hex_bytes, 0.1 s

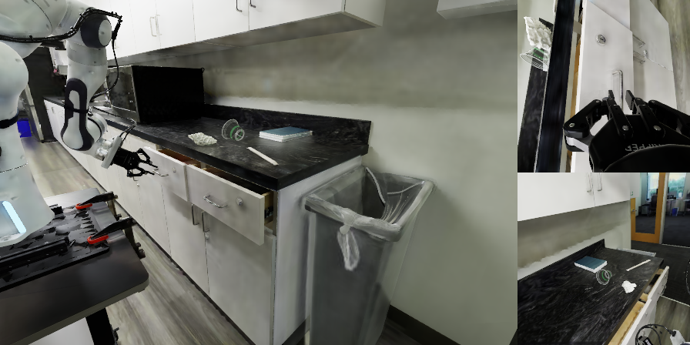R -465 361 1032, 86 48 18, -38 83 -40, 29. Camera 248, 0 34 94, 100 -1 0

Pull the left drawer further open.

7FE7FD822800800800ACC
